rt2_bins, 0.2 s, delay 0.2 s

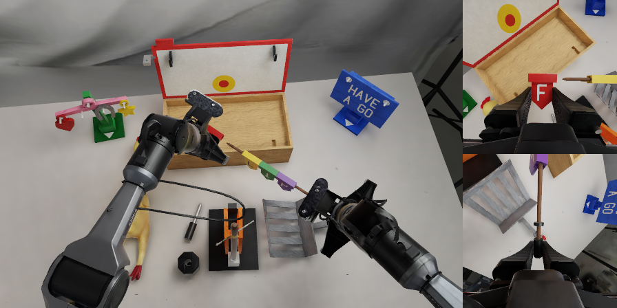R 278 -217 169, 31 -17 -94, 72 -61 35, 14. L 475 54 172, 37 -29 -88, -66 -75 -2, 35. Camera 94 30 899, 43 -4 -90, -9 -100 0

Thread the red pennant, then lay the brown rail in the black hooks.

0 129 128 128 128 128 128 255 126 125 128 128 128 128 255
